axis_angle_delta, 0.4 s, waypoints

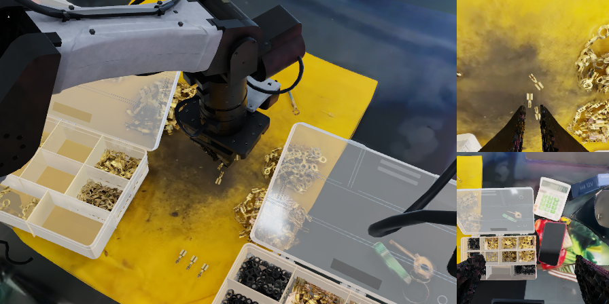R 281 -276 306, 47 1 -88, 1 -100 0, 94. L 388 75 30, 0 0 -100, -4 -100 0, 18. Camera 18 -161 739, 45 28 -85, 52 -86 -1

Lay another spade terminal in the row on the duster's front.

right position: 0.0 0.0 0.0
left position: 0.0 0.5 -2.5; rotation: 0.37 0.77 -0.52 2.6; gripper: 1.9
